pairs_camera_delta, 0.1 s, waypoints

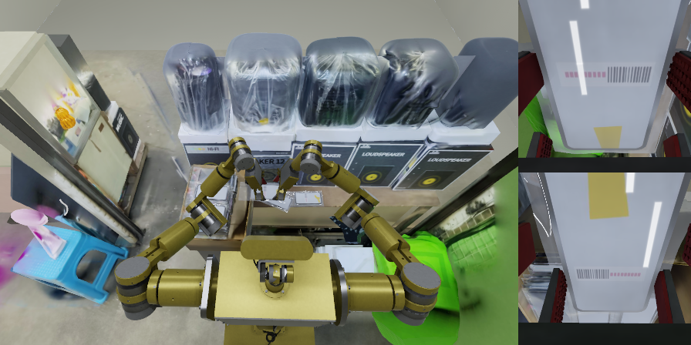R 71 80 1211, -33 48 81, -6 85 -53, 83. L 21 87 1221, 28 53 80, 5 -84 54, 76. Camera 1432, -2 -53 -85

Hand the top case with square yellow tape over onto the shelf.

R: position x=+0 y=+4 z=+3 rotation rx=+0.1 ry=+0.2 rz=+0.1 | L: position x=+0 y=-1 z=-1 rotation rx=+0.4 ry=+0.1 rz=+0.0 grip=-11
